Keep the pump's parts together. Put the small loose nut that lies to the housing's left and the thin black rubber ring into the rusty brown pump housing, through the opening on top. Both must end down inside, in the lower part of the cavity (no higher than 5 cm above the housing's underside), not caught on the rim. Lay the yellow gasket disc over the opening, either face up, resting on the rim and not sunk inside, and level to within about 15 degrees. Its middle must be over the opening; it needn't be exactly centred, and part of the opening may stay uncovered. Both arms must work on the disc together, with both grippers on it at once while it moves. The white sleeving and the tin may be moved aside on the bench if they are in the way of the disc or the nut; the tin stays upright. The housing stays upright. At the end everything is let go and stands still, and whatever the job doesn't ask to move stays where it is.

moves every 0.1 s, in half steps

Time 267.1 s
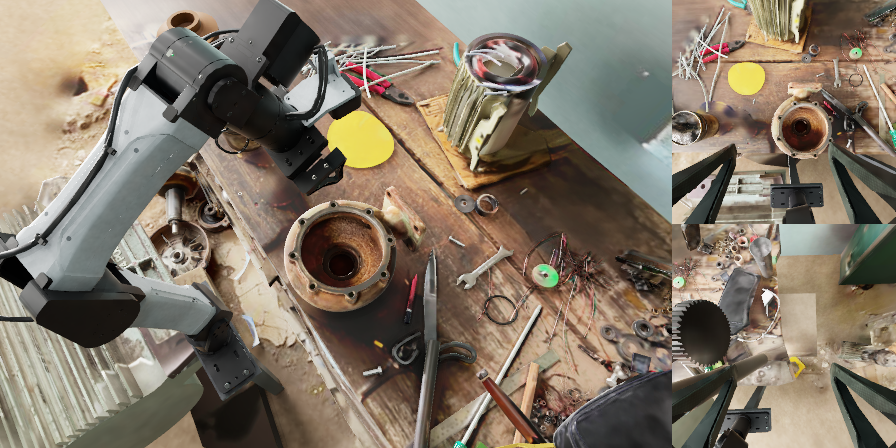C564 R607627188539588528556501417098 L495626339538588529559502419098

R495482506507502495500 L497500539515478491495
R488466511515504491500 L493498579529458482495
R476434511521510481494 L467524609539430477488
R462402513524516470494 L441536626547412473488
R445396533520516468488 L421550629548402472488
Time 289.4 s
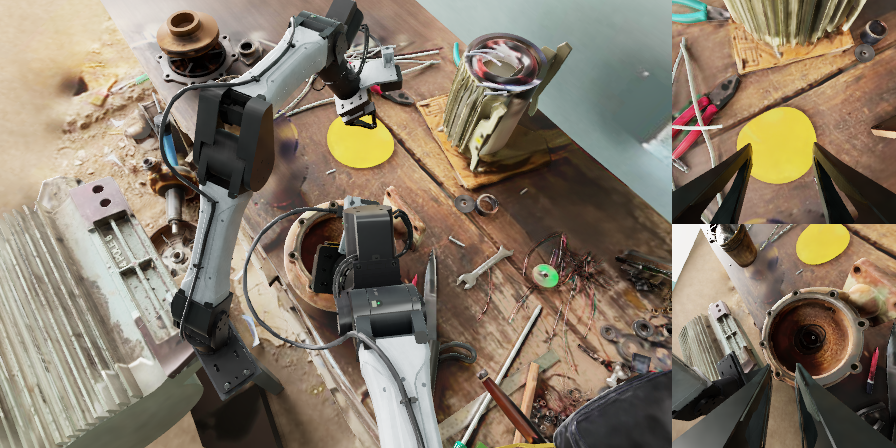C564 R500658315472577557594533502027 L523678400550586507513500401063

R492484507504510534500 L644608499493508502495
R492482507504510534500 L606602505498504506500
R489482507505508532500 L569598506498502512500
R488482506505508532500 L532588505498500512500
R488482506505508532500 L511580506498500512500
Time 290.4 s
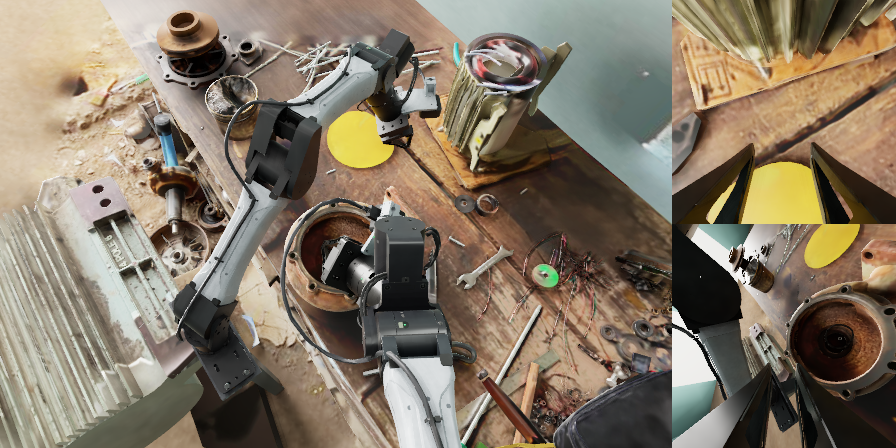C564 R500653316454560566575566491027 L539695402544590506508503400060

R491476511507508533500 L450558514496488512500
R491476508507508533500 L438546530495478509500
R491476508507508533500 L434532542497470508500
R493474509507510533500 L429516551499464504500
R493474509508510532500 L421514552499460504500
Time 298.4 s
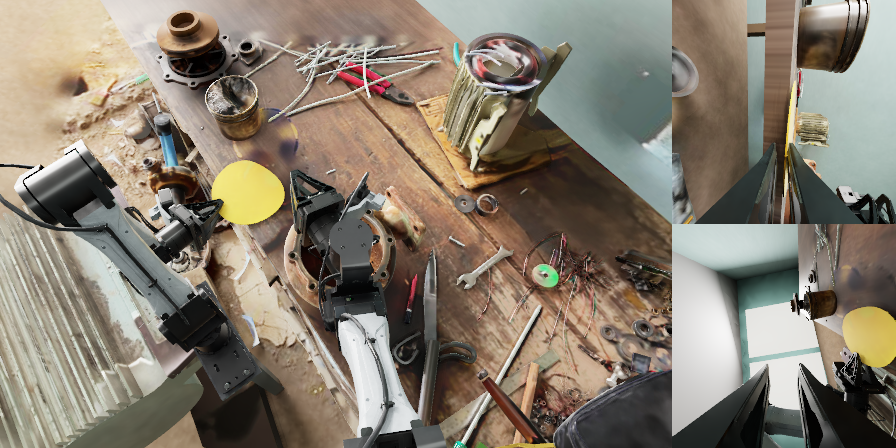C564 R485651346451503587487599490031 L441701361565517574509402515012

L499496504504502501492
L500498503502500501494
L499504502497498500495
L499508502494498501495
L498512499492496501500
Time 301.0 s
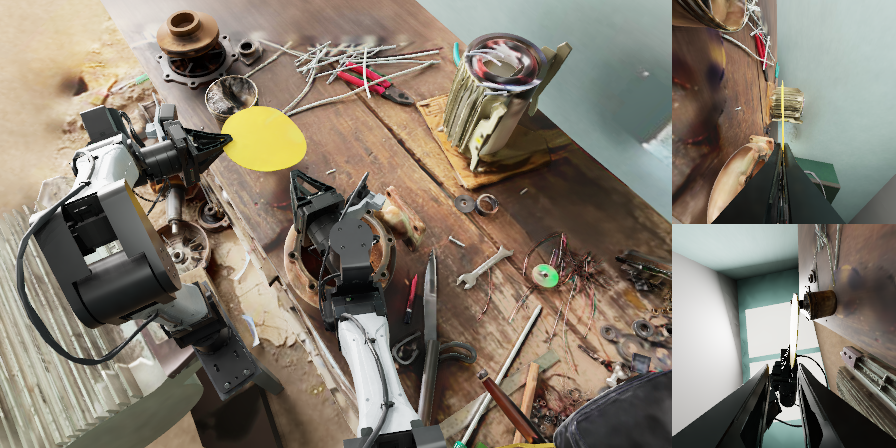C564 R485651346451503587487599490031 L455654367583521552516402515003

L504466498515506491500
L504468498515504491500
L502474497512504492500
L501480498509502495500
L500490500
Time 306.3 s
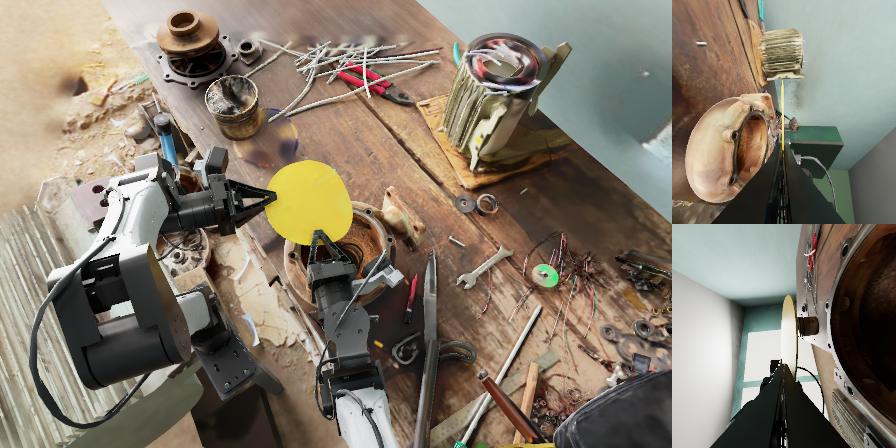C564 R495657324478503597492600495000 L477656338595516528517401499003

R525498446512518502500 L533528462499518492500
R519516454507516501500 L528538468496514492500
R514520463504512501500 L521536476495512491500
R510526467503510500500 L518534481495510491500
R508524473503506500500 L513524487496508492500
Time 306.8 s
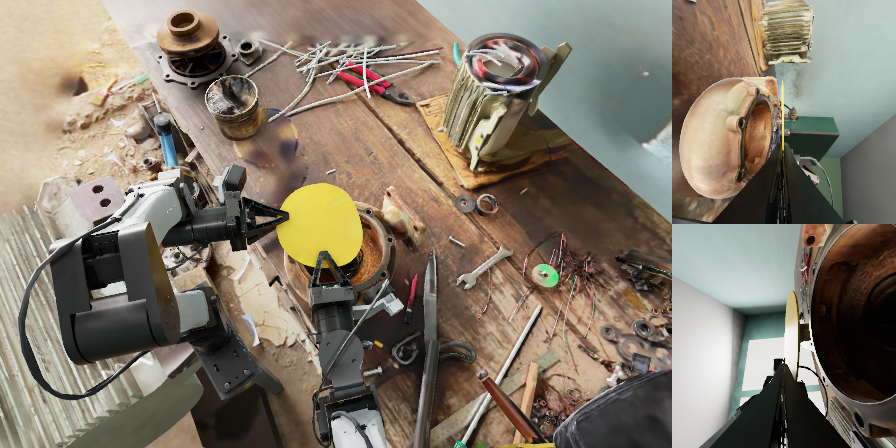C564 R497663318486503599493600496000 L482664333597514519514401503003

R507524478 L510518487497506495500
R506516482500502500513 L507506491
R505510484500502500513 L506502492
R504510485498500499510 L506500492
R504516485 L506498492495500493500
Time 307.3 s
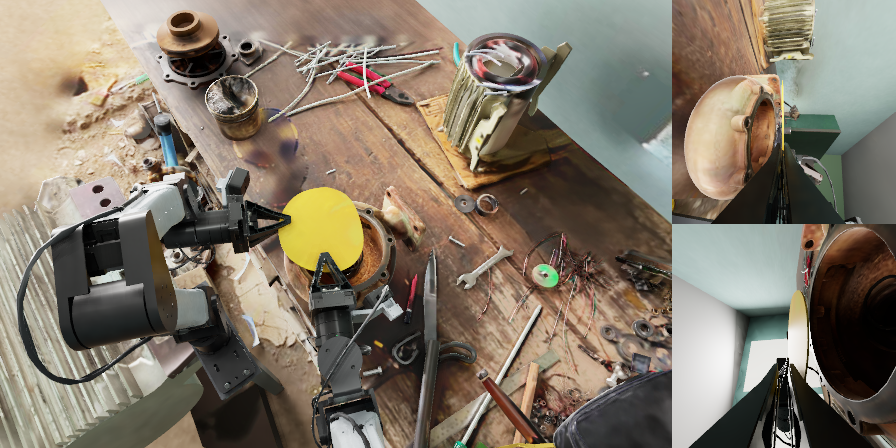C564 R498664317487500599493600499013 L482666333598514517514401501003

R504516485 L506498492495500493500
R504516485 L505498494494500495500
R503508487497500500507 L504494495495500496500
R503500490500500500507 L502492497495500496500
R506492474502500501500 L501492498494500495500
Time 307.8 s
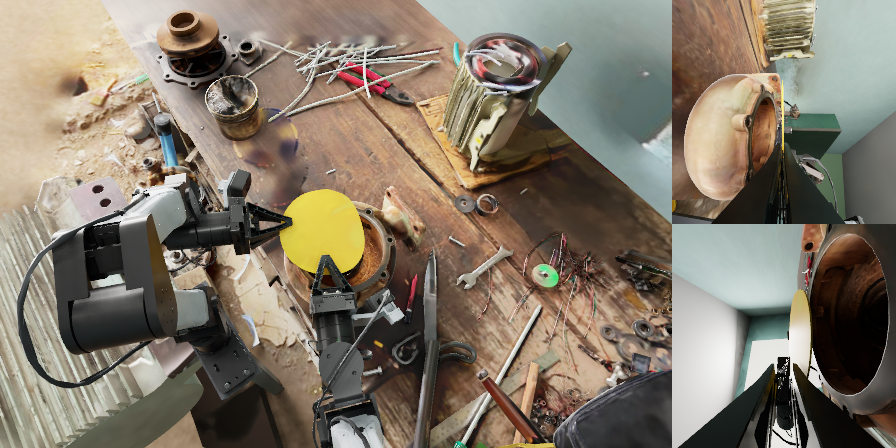C564 R498664315487499599492600500019 L482666332598514517514401500003

R508486455 L501494498494500495500
R511486435 L501494498494500495500
R510484423 L501494498494500495500
R507492434499500502500 L500496500
R504482453502500504500
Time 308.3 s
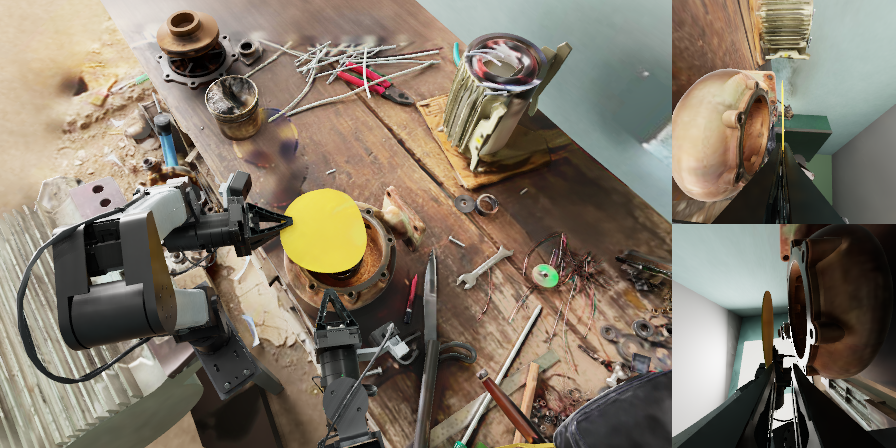C564 R499671302487508599495599491019 L483665332598509517508401507003

R505456478511502506500 L498508503507502508500
R505442491515502507500 L498506503511502509500
R501438498517502508500 L498506503509502507500
R501442498517502508500 L498506503507502508500
R501442498517500508500 L499508502505500507500
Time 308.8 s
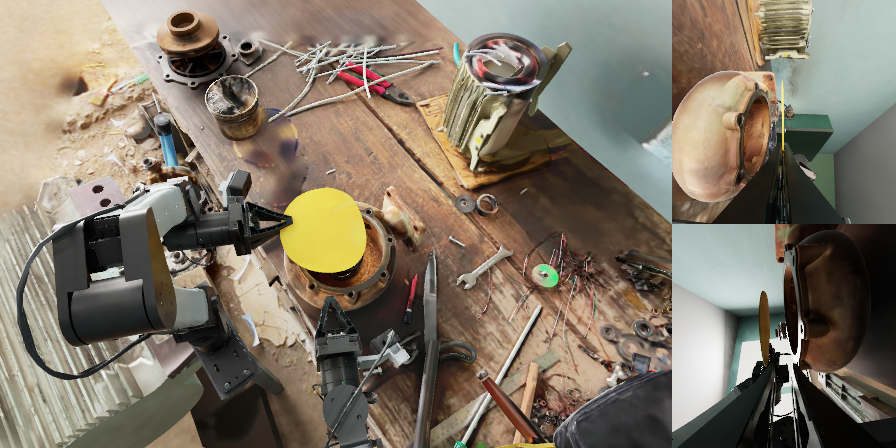C564 R500671301487509599495599490019 L483664332598510517509401504003

R501442498517500508500 L500508500
R503448500515500507500 L500506500
R503464500511500506500 L500506497
R502486501505500504500 L501508496
L501506496
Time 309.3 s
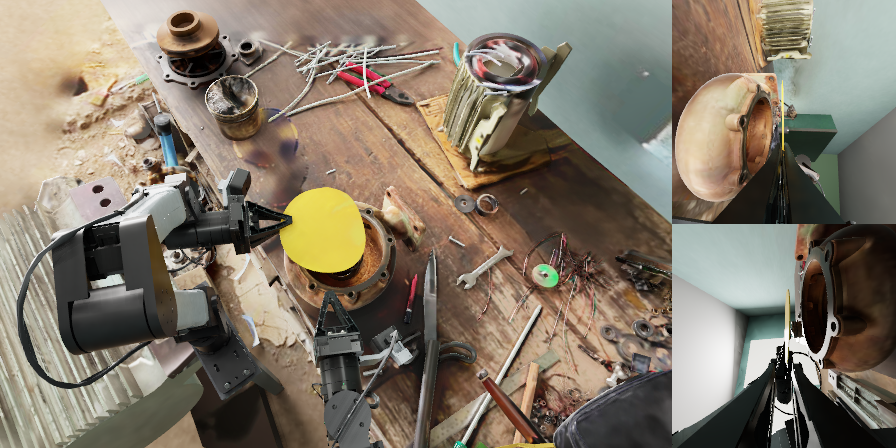C564 R500664300487501599492600498019 L483665332598512517512401503003

L500504497
R502504501
hold
hold
hold
hold
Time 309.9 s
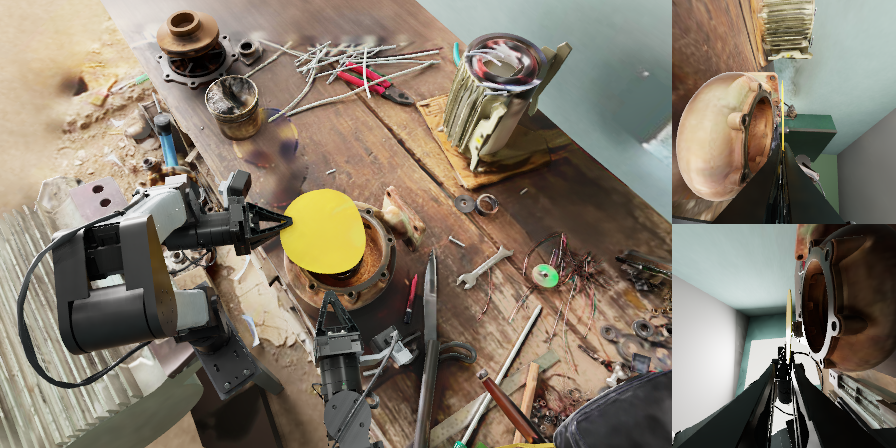C564 R500664300487501599492600498019 L483665332598512517512401503003

hold
hold
hold
R500504497496500499500 L500506500503502500500
R501506496493500499500 L500512503508502499500
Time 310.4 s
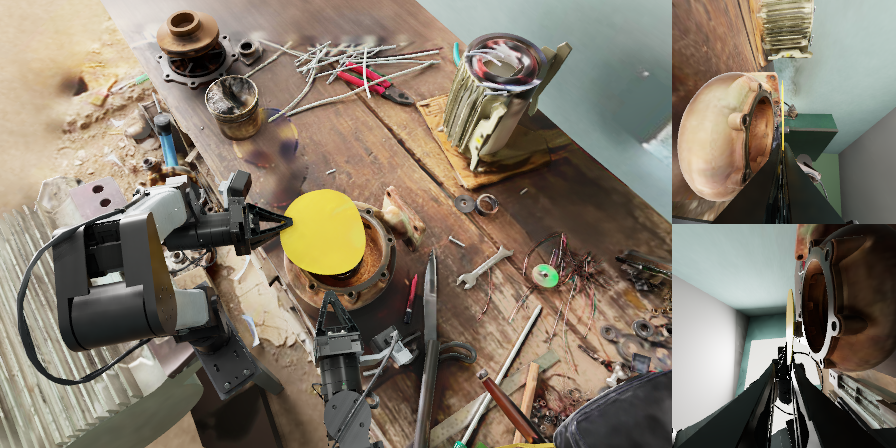C564 R500664300487501599492600498019 L483666332598512517512401501003

R500496490491500498507 L499526504507502498500
R502488484491500498507 L499534504507502498500
R505476478491500498510 L500540503502502497500
R504476475491502498506 L500540503502500497500
R504480475490502497509 L500532503
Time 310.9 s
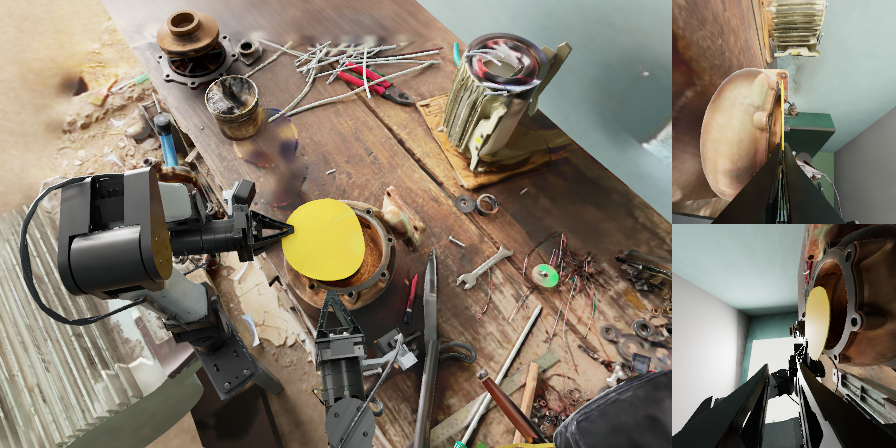C564 R500657298487500599491600499033 L483673332598510515510401506003

R503484477490502497506 L499526504507498498500
R503484477490500497508 L500522503504500501500
R500482477491500498505 L499522502
R501486480494500498505 L500518500502502504500
R500492484494500498500 L500518500501502506500
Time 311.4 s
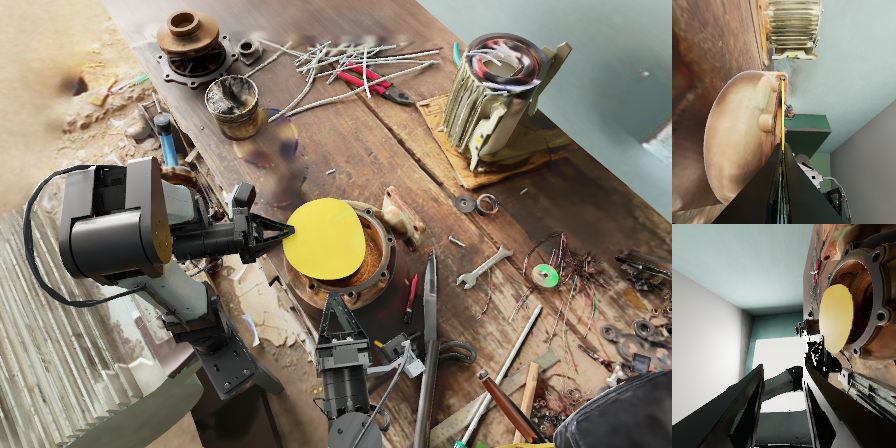C564 R501648294487498599491600501043 L483674332598506517506400505003

R497508490491500498500 L500516497502504507517
R498516493490500497500 L500516497501504508517
R497518495491500498500 L500514497499502507511
R497514495491500498500 L501510498501504506500
R497512495494500498500 L501508498
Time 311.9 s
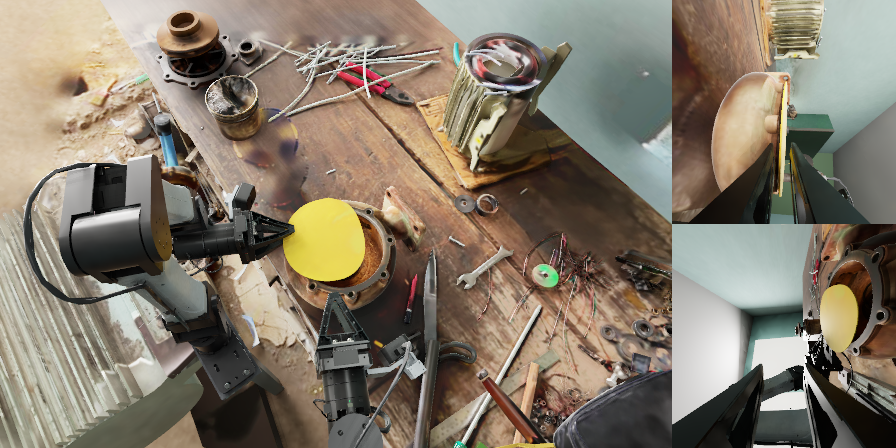C564 R501648294487499599491600500043 L483676332598508516507400504019

R497512495494500498500 L501506496
R499510494 L494506501499498504500
R501508496 L489506504496494505500
R501504498 L472506516495484503500
L460502527492474501500
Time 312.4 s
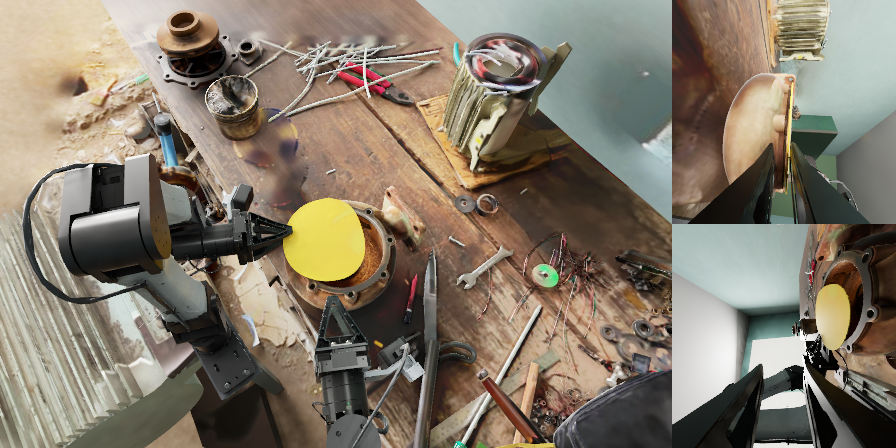C564 R501649293487502599492600497043 L480678333597512519511401505019

L451490533487466497500
L452482528482464494500
L457456525485468493511
L463436521485470493511
L466414524491476495516
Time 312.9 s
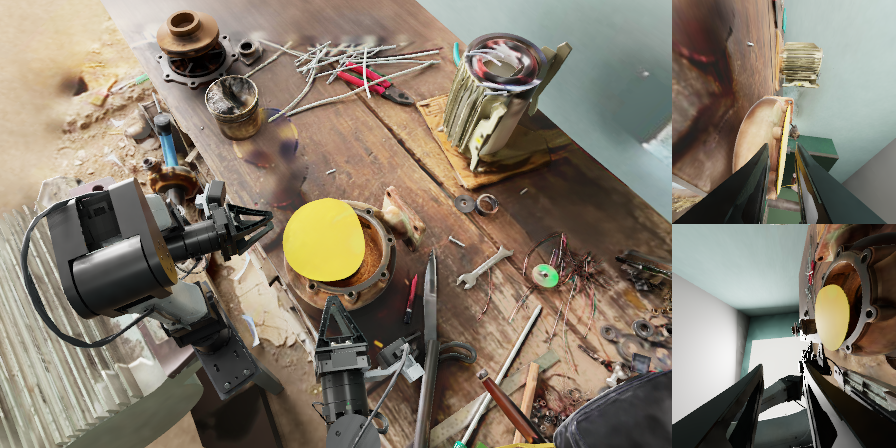C564 R501649293487502599492600497043 L472674338591516538513402512032

L466400529497478498511
L471410530502484497510
L477426523505488497505
L486452514501492493500
L491466508499494492500
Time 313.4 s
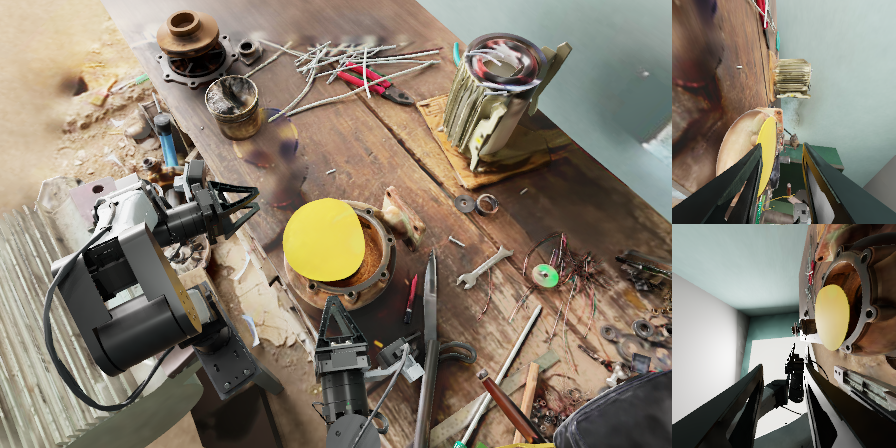C564 R501649293487502599492600497043 L468663342587518545516402509044

L495472506501494493500
L495472506502496494500
L494474508505496494500
L494476508505496494500
L494478508505496494500
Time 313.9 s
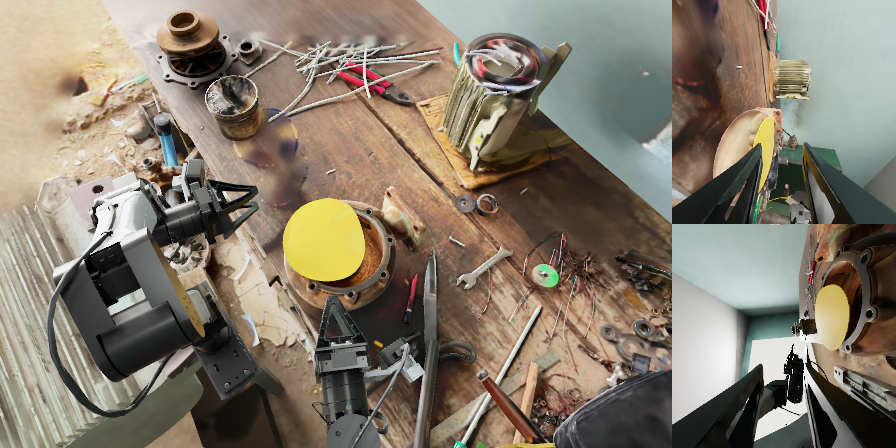C564 R501649293487502599492600497043 L467662342587519546515402511044

L496480505505498494500
L499484504502498494500
L500488503
L500494500
hold
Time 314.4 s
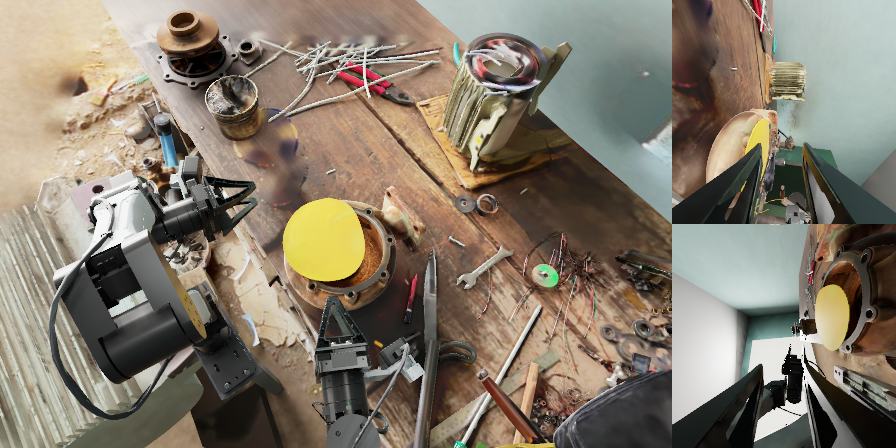C564 R501649293487502599492600497043 L467660343587516547512401511044

hold
hold
hold
hold
hold
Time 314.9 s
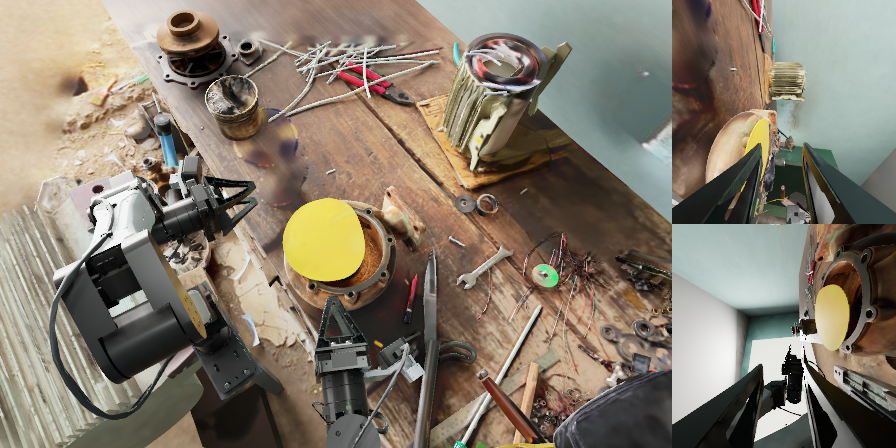C564 R501649293487502599492600497043 L467659343587516547512401510044

hold
hold
hold
hold
hold
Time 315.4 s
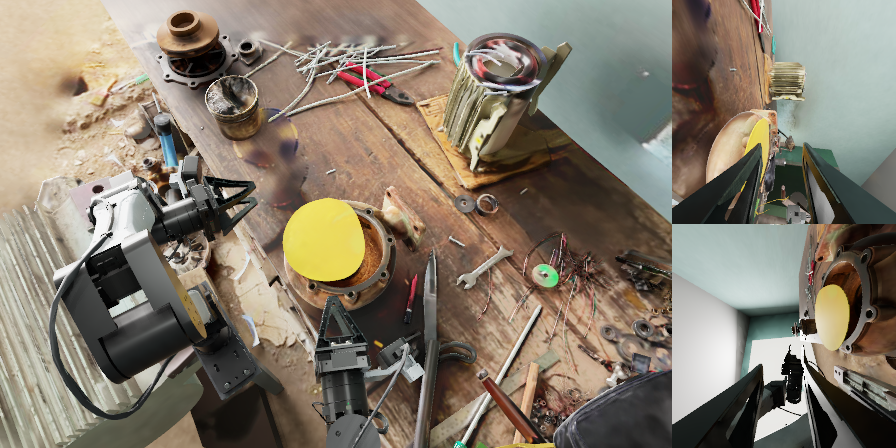C564 R501649293487502599492600497043 L467659343587516547512401510044

hold
hold
hold
hold
hold
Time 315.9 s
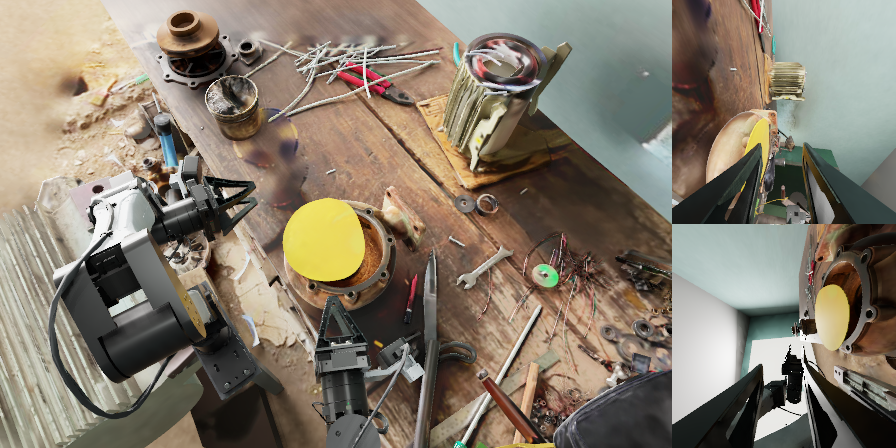C564 R501649293487502599492600497043 L467659343587516547512401510044

done
